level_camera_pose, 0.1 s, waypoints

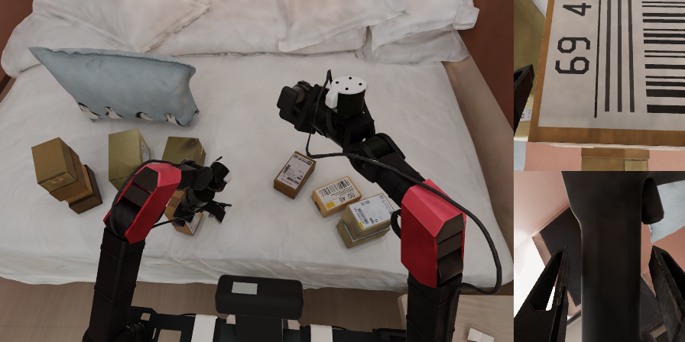R 82 488 499, -45 27 85, -40 79 -47, 44. L -237 806 363, -49 86 16, -33 0 -95, 100. Camera 919, -2 85 52, 100 2 0
R520622375455527585460579453044 L441701341451586516467500405100

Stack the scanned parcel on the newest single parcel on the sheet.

R520622375455528585461579453000 L440702341451586516467499405059
